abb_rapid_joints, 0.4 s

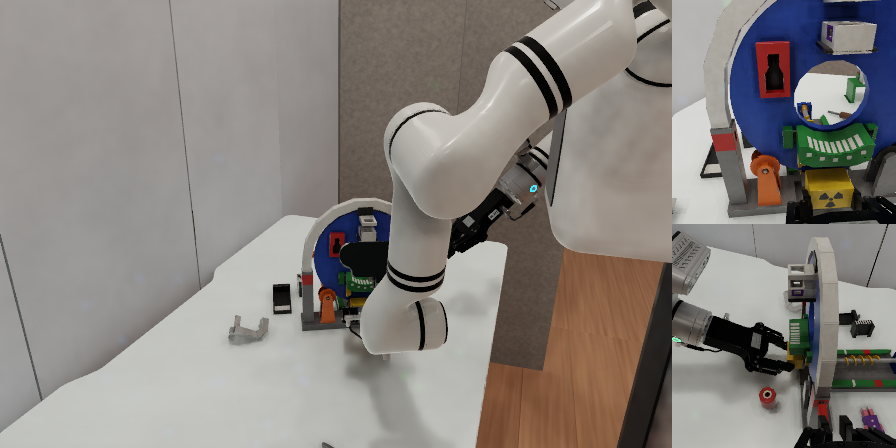R joints 29 92 -17 134 -39 -89 276, 218 -92 137, 62 33 -71, 45 -89 -2, 15. L joints -50 -100 26 -56 95 49 -358, 337 15 45, 39 -79 -48, -90 -43 -2, 40. Camera 117 763 515, 32 -88 -37, -94 -34 0
T_ROB_R: MoveAbsJ [29.0,91.7,-16.8,133.8,-38.8,-89.4,276.0], vmax, fine, tool0;
T_ROB_R: g_MoveTo 14.7;
T_ROB_L: MoveAbsJ [-49.9,-100.1,25.9,-55.9,94.6,49.3,-358.0], vmax, fine, tool0;
T_ROB_L: g_MoveTo 39.9;

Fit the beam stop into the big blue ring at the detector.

T_ROB_R: g_MoveTo 13.8;
T_ROB_L: MoveAbsJ [-51.1,-98.8,25.0,-59.0,93.6,48.4,-356.2], vmax, fine, tool0;
T_ROB_L: g_MoveTo 0.0;
